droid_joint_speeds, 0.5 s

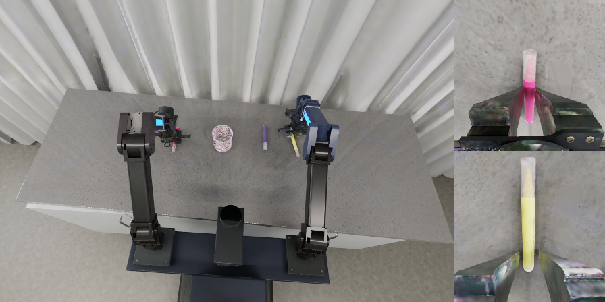R joints -4 161 129 -54 -3 -16, 520 -281 13, 6 2 -100, -19 98 1, 27. L joints 4 140 82 -18 0 4, 463 276 14, 26 0 -97, 1 100 0, 14. Camera -88 9 1015, 45 2 -89, 5 -100 1

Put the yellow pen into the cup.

[0.01, -0.13, -0.07, -0.03, -0.03, 0.01, 1.00, 0.00, 0.00, -0.01, 0.01, 0.00, 0.00, 0.69]
